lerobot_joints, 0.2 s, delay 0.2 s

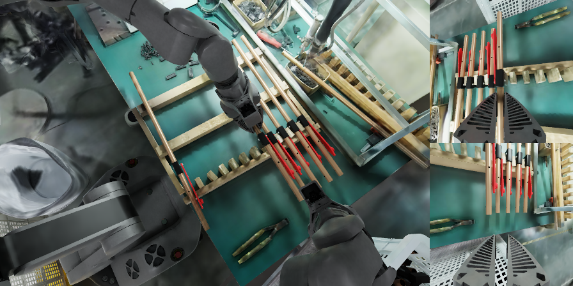R joints 67 -64 -130 -107 21 -37 46, 606 -340 171, 36 -1 -93, 93 -2 36, 26. L joints -36 30 97 -93 -34 47 -38, 597 -37 115, 25 -34 -91, -96 4 -28, 15. Camera 353 -215 850, 15 25 -96, 86 -51 0
{"right_j1.pos": 66.8, "right_j2.pos": -63.8, "right_j3.pos": -129.8, "right_j4.pos": -106.8, "right_j5.pos": 20.6, "right_j6.pos": -37.0, "right_j7.pos": 46.5, "right_grip.pos": 21, "left_j1.pos": -35.5, "left_j2.pos": 30.5, "left_j3.pos": 96.7, "left_j4.pos": -93.1, "left_j5.pos": -34.0, "left_j6.pos": 46.6, "left_j7.pos": -37.6, "left_grip.pos": 12}

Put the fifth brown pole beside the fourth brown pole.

{"right_j1.pos": 66.8, "right_j2.pos": -63.8, "right_j3.pos": -129.8, "right_j4.pos": -106.8, "right_j5.pos": 20.6, "right_j6.pos": -37.0, "right_j7.pos": 46.5, "right_grip.pos": 22, "left_j1.pos": -33.5, "left_j2.pos": 29.6, "left_j3.pos": 97.1, "left_j4.pos": -91.0, "left_j5.pos": -33.8, "left_j6.pos": 45.4, "left_j7.pos": -36.7, "left_grip.pos": 9}
